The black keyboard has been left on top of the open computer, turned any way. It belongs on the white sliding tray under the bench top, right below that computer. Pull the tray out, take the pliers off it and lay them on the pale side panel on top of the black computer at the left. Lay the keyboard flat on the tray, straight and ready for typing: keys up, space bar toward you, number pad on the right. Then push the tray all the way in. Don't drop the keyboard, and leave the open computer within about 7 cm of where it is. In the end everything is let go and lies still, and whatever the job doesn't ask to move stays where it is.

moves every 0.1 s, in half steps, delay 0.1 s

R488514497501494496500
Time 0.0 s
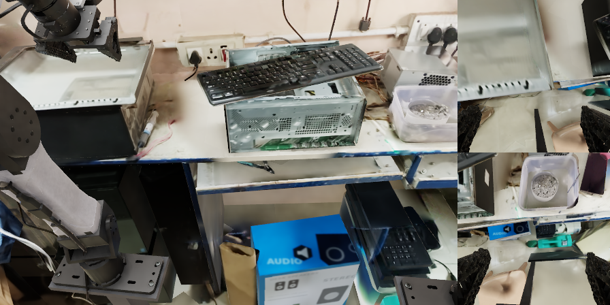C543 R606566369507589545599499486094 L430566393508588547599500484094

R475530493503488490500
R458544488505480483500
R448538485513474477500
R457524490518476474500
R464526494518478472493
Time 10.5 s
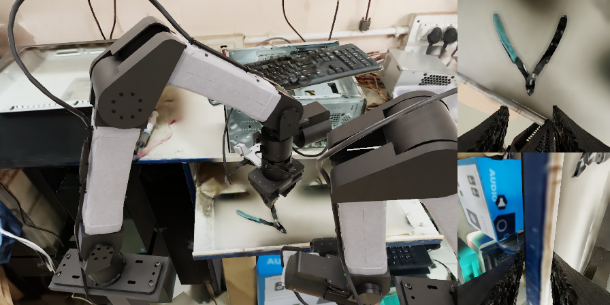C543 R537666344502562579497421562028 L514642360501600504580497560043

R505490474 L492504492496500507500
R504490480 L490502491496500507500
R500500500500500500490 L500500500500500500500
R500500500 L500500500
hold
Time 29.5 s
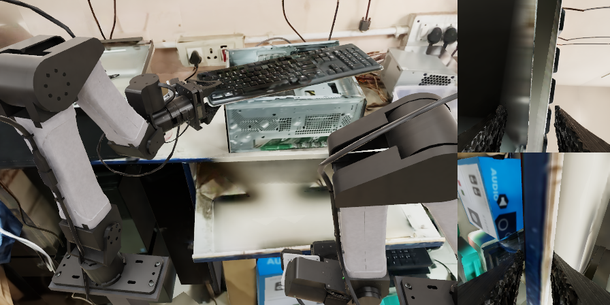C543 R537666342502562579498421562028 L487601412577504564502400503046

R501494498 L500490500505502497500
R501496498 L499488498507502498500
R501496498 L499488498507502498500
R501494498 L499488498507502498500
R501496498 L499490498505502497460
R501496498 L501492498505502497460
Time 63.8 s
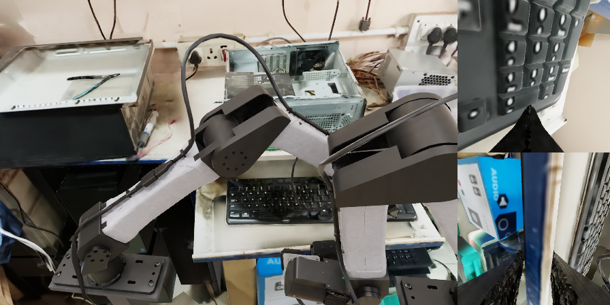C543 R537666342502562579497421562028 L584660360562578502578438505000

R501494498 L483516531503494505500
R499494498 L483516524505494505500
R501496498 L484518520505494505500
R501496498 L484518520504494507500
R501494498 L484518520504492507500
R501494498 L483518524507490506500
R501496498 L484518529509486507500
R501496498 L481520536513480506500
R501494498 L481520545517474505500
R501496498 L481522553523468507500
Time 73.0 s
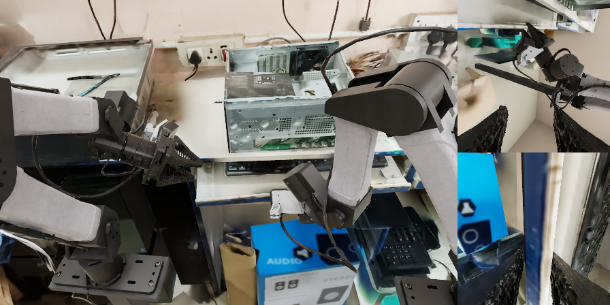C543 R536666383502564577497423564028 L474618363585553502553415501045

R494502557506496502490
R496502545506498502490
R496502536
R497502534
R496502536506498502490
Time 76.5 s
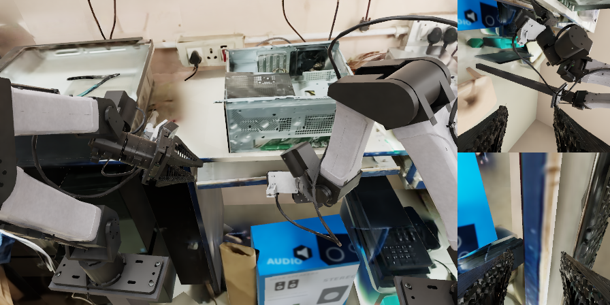C543 R535666398503564577497423564048 L474618363585553502553415501045

hold
R503494490
R502486480
R503470461
R506454443
R501434432502500501508
R502426428504502501508
R513424416503506497519
R520424408502508494516
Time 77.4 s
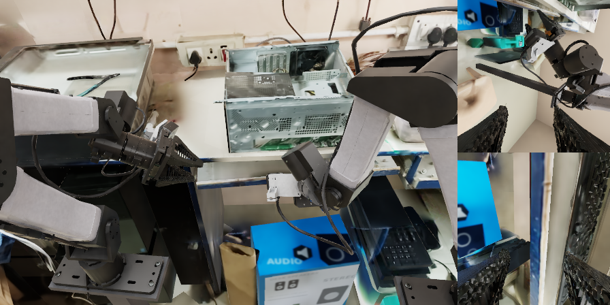C543 R533657387498565576497424565059 L474618363585553502553415501045

R525448432502508492508
R529476463500510492500
R536502483499510489500
R535510487499510489500
R529504492501508490500
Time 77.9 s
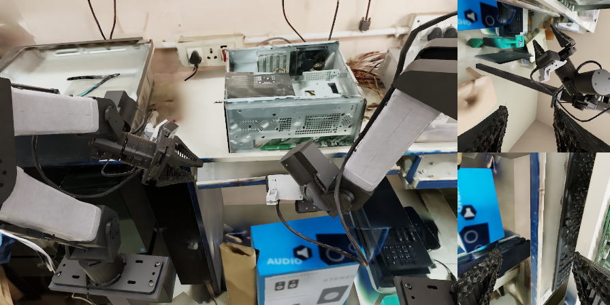C543 R532648378497565576498424565070 L474618363585553502553415501045

R527502493502508492500
R522500496502506494500
R513498497
R504494501
R499492502
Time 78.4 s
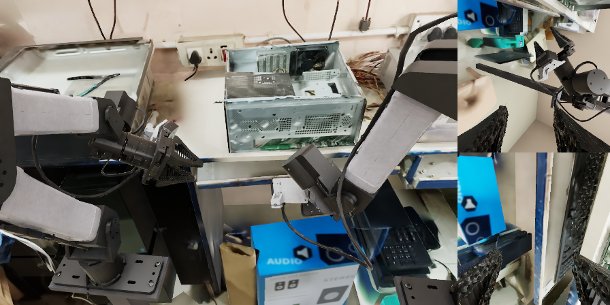C543 R536650376503565576497424565070 L474618363585553502553415501045

R498494501
R498496501
hold
hold
hold
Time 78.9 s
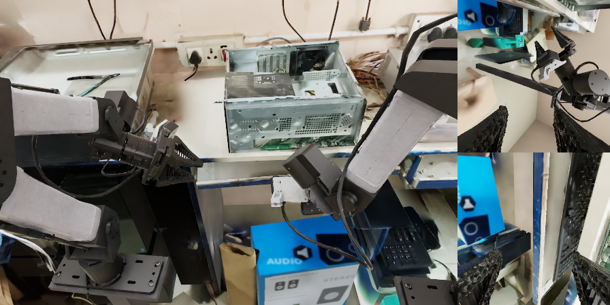C543 R536649377503564576497424564070 L474618363585553502553415501045

hold
hold
hold
hold
hold
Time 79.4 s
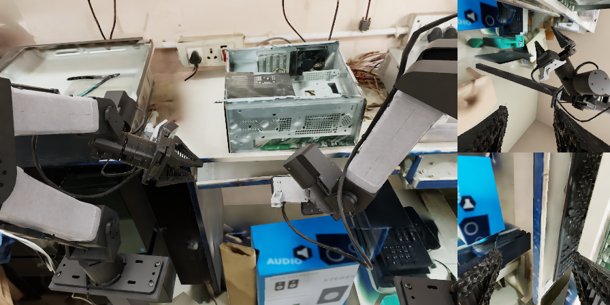C543 R536649377503564576497424565070 L474618363585553502553415501045

hold
hold
hold
hold
hold
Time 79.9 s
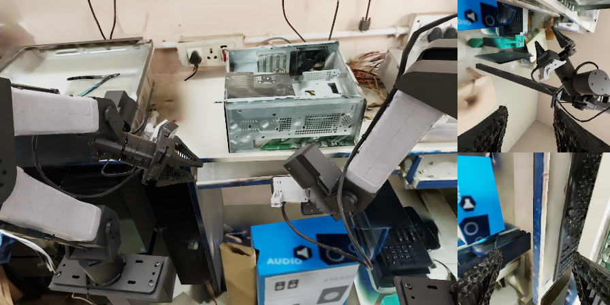C543 R536649377503564576497424565070 L474618363585553502553415501045

done
